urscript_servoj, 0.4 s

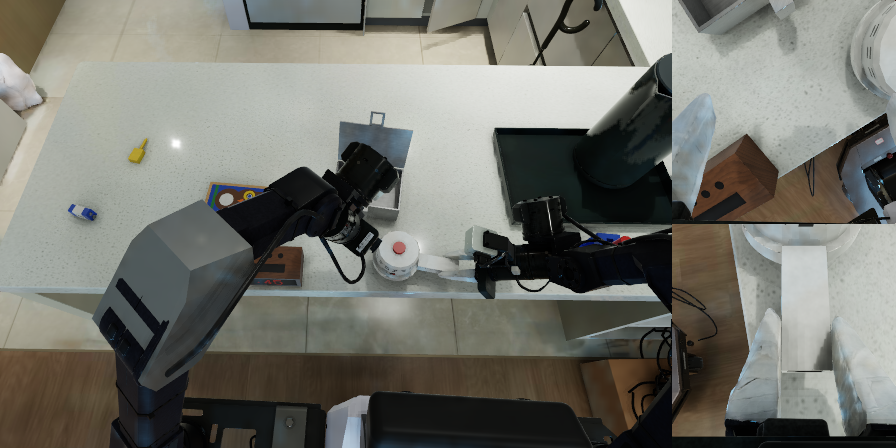R joints 15 115 -43 -13 45 -52, 305 -116 45, 12 79 -60, 99 -17 -2, 26. L joints -40 117 -92 40 7 0, 344 61 117, 33 -17 -93, -60 -80 -7, 90. Camera 72 74 691, 43 2 -90, 4 -100 0
servoj([0.2651, 2.0120, -0.7520, -0.2356, 0.7862, -0.9060]) # right
rq_move(188) # right
servoj([-0.7017, 2.0423, -1.6069, 0.6952, 0.1296, -0.0035]) # left
rq_move(21) # left

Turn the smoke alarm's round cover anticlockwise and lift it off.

servoj([0.3665, 2.1278, -0.9496, -0.1627, 0.7980, -0.9119]) # right
rq_move(255) # right
servoj([-0.6944, 2.0834, -1.7077, 0.8684, 0.0773, 0.0409]) # left
rq_move(1) # left
